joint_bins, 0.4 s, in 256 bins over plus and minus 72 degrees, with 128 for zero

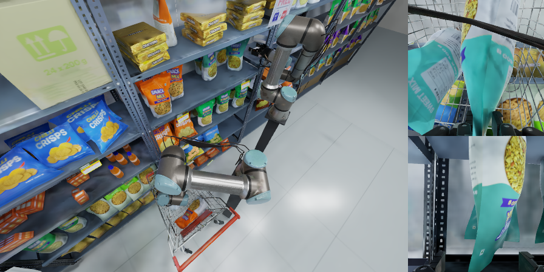R joints 3 -90 155 -245 -19 -1, 398 -539 218, 96 -27 0, 27 96 -3, 87. L joints 120 -15 103 -194 -122 48, 503 584 -433, 46 -34 -82, 41 90 -15, 26. Camera 5 788 844, 32 -50 -81, -84 -54 0

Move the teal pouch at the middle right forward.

138 142 122 108 119 139 255 127 133 129 114 131 118 0
